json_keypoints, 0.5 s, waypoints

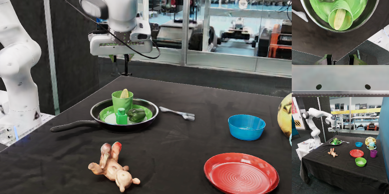R 398 50 221, -26 45 -86, -86 -52 -1, 34. Camera 913 -956 528, -36 86 -37, 92 39 0
{"arm": {"points": [429.2, -3.1, 323.8, 421.1, 64.3, 221.3, 375.2, 36.5, 220.7]}}

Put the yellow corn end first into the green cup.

{"arm": {"points": [426.4, 3.7, 329.7, 423.6, 62.1, 221.4, 376.4, 34.8, 221.6]}}
